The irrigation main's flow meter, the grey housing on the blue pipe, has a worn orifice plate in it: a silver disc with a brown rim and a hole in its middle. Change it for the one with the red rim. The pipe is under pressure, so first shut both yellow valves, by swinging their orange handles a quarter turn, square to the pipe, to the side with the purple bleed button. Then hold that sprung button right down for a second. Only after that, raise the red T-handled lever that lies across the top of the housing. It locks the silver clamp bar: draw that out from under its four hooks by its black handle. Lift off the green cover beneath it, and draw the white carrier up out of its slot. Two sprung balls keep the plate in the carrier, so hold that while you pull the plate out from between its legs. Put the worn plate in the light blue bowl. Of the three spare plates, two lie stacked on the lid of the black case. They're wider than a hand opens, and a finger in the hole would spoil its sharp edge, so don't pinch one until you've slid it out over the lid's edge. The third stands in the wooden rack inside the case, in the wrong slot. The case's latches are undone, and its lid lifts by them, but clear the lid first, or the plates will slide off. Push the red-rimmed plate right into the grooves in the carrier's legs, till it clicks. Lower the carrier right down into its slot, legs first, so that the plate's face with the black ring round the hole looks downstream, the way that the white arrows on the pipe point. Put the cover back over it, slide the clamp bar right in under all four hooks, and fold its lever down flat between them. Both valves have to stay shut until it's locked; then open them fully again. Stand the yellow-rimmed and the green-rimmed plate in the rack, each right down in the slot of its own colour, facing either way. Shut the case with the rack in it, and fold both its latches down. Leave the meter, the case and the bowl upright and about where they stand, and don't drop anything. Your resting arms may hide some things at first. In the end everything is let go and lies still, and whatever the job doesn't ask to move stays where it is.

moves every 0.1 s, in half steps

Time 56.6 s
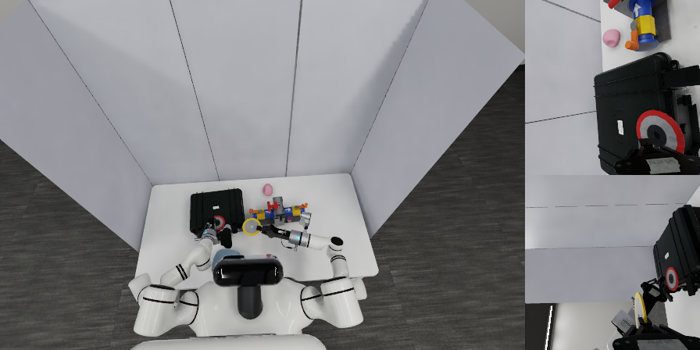C556 R487776364403500524500600501003e566752296 L435808388496562579506579439003e398747291

L503500470521506502500
L502500472521506502500
L502504472520506500500
L501504482511504502500
L501506482511504502505
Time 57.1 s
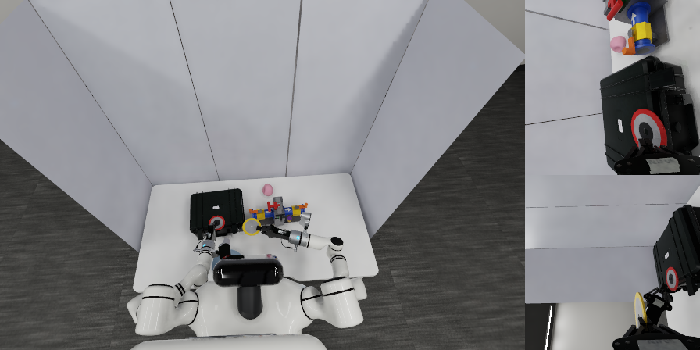C556 R487776364403500524500600501003e566752296 L436807383499547588504588453004e399750276

L503504483516504501505
L502510479512506503500
L504506485512504503505
L501508484512504503500
L504508485511504502500
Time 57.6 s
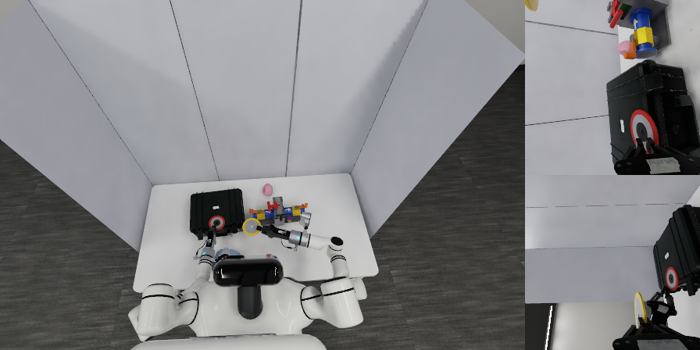C556 R487776364403500524500600501003e566752296 L436809379501536593502593464011e402751270

L499506488510504503500
L500506490510504503500
L501506492510502503500
L502506493508502501500
L504504495507504500500
